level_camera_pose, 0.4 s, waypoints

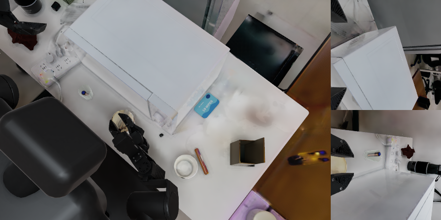R -156 974 230, -50 48 72, 77 -13 62, 31. L -347 776 509, 76 60 26, 33 -2 -94, 108. Camera 1124, 0 97 26, 100 0 0
R461744308450548572577487562031 L413694377576560526533498406108

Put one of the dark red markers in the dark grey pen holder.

R430756332438553557560485579030
